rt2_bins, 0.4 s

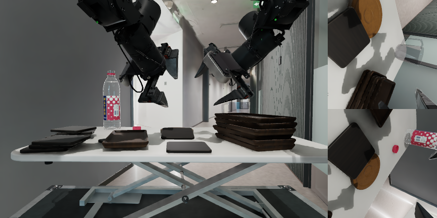R 528 -124 141, 48 64 -59, 33 49 80, 88. L 505 -21 137, 71 -42 -57, 49 -28 82, 88. Camera -34 -10 107, 100 1 -4, 1 -100 0

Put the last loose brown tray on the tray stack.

0 133 210 124 133 118 141 0 140 214 124 127 127 172 0
